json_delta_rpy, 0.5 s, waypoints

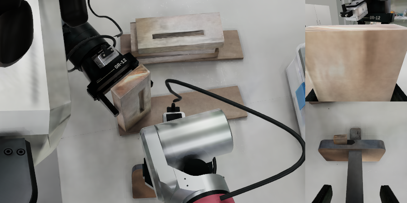R 239 -140 150, 1 1 -100, 99 -13 1, 65. L 183 53 127, 53 -84 -9, -85 -53 -1, 84. Camera 161 -311 988, 7 37 -93, 98 -19 0

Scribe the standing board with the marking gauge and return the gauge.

{"right": {"position": {"x": -2.8, "y": 0.8, "z": -53.4}, "rotation": {"roll": 0.0, "pitch": 0.3, "yaw": 0.3}, "grip": 0.15}, "left": {"position": {"x": -0.3, "y": 0.6, "z": -1.4}, "rotation": {"roll": 0.1, "pitch": 0.1, "yaw": 0.1}, "grip": 1.00}}
